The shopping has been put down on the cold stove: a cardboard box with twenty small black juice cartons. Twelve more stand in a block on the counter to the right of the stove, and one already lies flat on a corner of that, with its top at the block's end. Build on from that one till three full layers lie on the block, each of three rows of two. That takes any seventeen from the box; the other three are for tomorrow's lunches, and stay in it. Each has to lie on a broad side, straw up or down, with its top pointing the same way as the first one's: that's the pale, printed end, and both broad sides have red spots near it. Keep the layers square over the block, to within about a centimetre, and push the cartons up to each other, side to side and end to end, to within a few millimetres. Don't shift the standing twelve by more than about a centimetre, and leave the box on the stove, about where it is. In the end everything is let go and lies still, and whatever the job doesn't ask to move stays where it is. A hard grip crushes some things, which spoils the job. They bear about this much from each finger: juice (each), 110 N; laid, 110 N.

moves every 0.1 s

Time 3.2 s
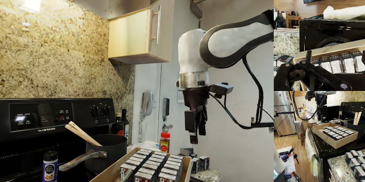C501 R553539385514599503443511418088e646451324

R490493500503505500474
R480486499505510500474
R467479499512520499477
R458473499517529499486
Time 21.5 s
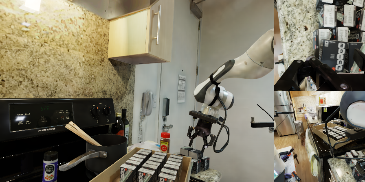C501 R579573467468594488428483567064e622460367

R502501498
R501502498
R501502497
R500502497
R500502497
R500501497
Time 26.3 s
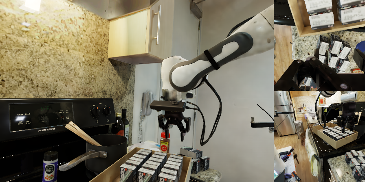C501 R541551428514598513416504553064e620452344

R447493443514492486500
R445495446514492488500
R443497448514492489500
R442501449515493491492
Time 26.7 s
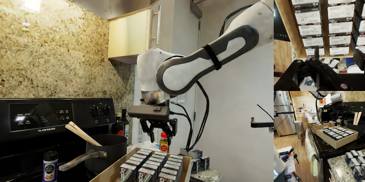C501 R526550410521594527412506548064e616453341

R441504449515493492492
R442507450516493493495
R442509452516494494500
R445512456517494495500
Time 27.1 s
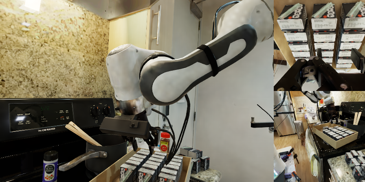C501 R507551389524586545409504542056e604457340

R447514460518495495500
R456518472518496495500
R463520481518497495500
R476519495515498495500
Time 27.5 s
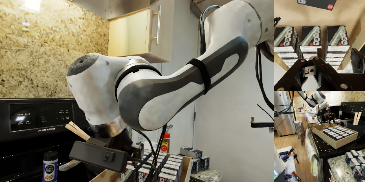C501 R495557378524576560408500538056e592463339

R486515504512499495500
R493507508507499496500
R496500509505499497500
R498495507503499498500
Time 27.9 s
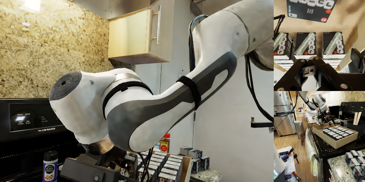C501 R493562378527572564408500539056e586467339

R499493505503499498500
R500494504502499498500
R500495503502498498500
R500497503502498498500
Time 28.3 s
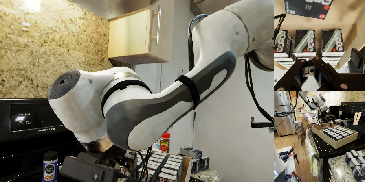C501 R493560379527571565408499539056e586467339

R500498502
hold
hold
hold
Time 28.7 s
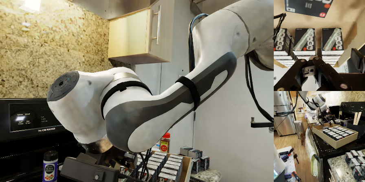C501 R493560379527570566407500538056e585468339

hold
hold
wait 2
R500506501
R500512502
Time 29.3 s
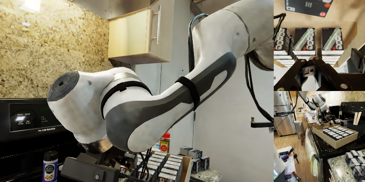C501 R493560380527570566407501537056e585468339

R501517505
R501521507
R502520509
R502518509
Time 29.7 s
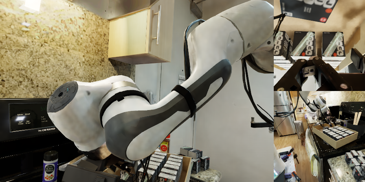C501 R493565382529569566407503537056e584469339

R503514508499500503500
R504511508499500504500
R503507505500500504500
R503505503500500503500
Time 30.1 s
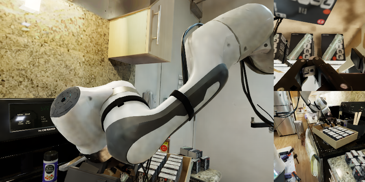C501 R493567384529569566407503537056e583470340

R503504501500500503500
R503504499500500503500
R503504499500500503500
R503504499500500503500
R503503500
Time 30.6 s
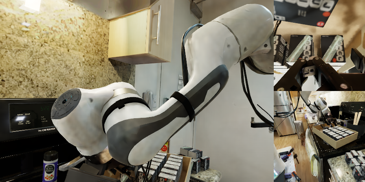C501 R493568384528569566407502537056e583470340

R503501500
R503498500
R502496500
R502496499
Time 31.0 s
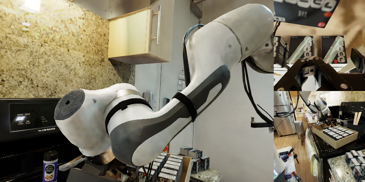C501 R494568384527570566407500537056e584469340

R501498499
hold
hold
R499502499
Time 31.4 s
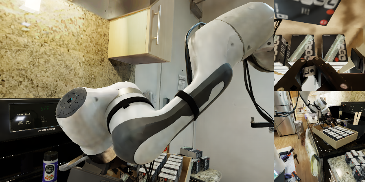C501 R494567384527570566407500537056e585468340

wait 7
R500502502
R501503504
R503503508
R504504510
R506505514
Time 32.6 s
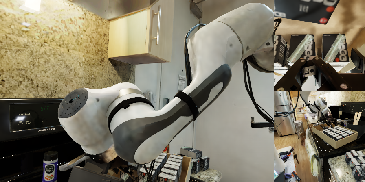C501 R495568386527570566407500538056e585468341

R507505516
R506503514
R505501510
R503499504
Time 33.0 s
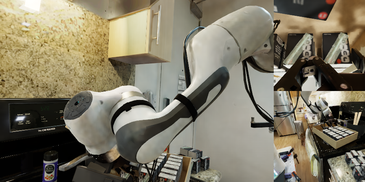C501 R496570389527570566408500539056e585468342

R501498501
R500497499
R500496498
R500496498500499500481
R500496498500499500481
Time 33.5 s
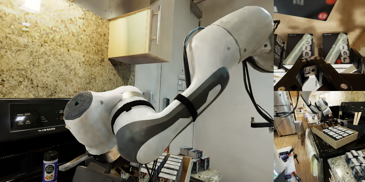C501 R496570389527571566408500538051e585468342

R500496499500499500485
R501496499500499499489
R501496499500499499489
R501496499500499499489
R501497499
R501497500
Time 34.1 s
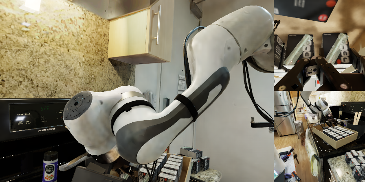C501 R496570388527570566407500538049e585468342

R502497501
R502497501
R496491496500500501490
R489486489
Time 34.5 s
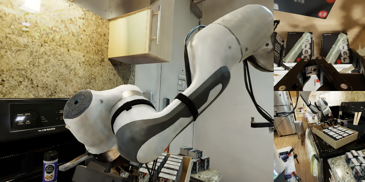C501 R495568389526570566407500537049e586468341

R487471486499501503490
R487458485498501503490
R492445489494503505490
R495438493491503506490
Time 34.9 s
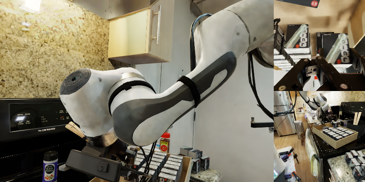C501 R491557385522573564407496537049e589465340

R508439510481505509490
R521444527473506513490
R533460548468507516490
R541473562466507519490
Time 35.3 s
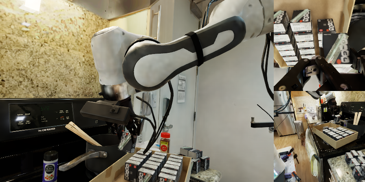C501 R496540392516590541410496543049e601458341

R549490565468507519490
R552501563470507518490
R552509558472507517490
R551514554473508517490
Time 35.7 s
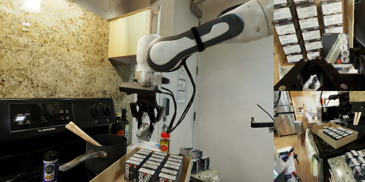C501 R512538414500600509414496551049e613454345

R545516549475507516490
R540516546478507515490
R535517541480506513490
R532518537481506512490
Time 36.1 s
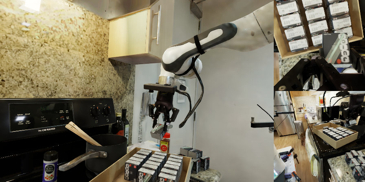C501 R527541430484598488419494558049e617454350

R529520534481505510490
R527520535481505510490
R527520538481504510490
R527521541481504511490
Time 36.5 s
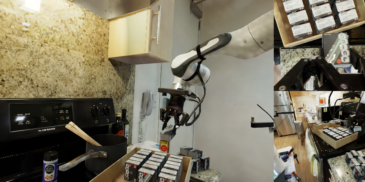C501 R539546440473592473423495563049e618457358

R529525545480505512490
R531529548479505513490
R531535549480504513490
R530540549480504513490
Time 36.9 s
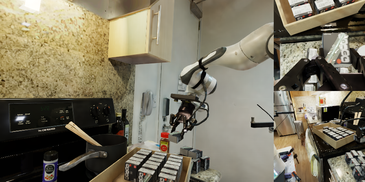C501 R551553453459582460427497568049e617463371

R523543542483503511490
R517543536486502509490
R508535526489500506490
R502526518491499504490
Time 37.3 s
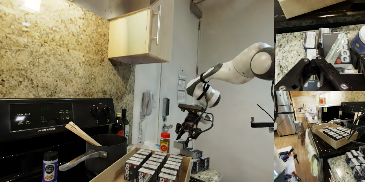C501 R559565463451574454429498571049e618472384

R496514510493499502490
R494506506495499502490
R494502503495500501490
R495501501495500501490
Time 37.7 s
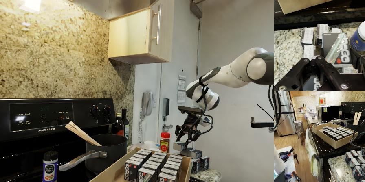C501 R559567465451573453429498570049e617475387

R495502500495500501490
R495503499495500501490
R496504500495501501490
R497503501496501500490
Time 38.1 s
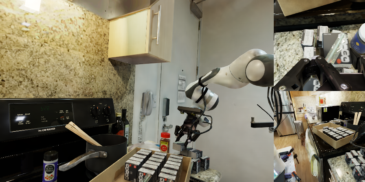C501 R558567465451571450428499569049e617477389

R498502502
R499499501
R499498500
R500497499
